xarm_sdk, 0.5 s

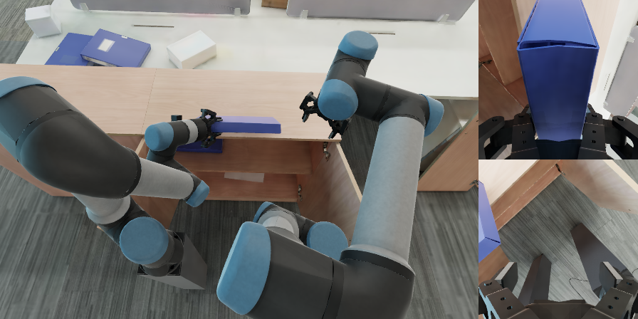R 329 -241 741, -3 3 -100, -64 -77 0, 85. L 422 76 603, 59 -52 -62, 72 -1 69, 38. Camera -150 2 1402, 48 -1 -88, 2 -100 2
right.set_servo_cartesian([328.8, -241.2, 741.0, -179.8, 2.2, -39.9])
right.set_gripper_position(850)
left.set_servo_cartesian([421.8, 75.7, 602.8, 131.6, 21.9, 66.6])
left.set_gripper_position(377)

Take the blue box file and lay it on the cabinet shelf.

right.set_servo_cartesian([328.8, -241.1, 741.0, -179.8, 2.3, -39.9])
left.set_servo_cartesian([368.6, 92.9, 654.0, 155.4, 29.3, 77.3])
left.set_gripper_position(2)
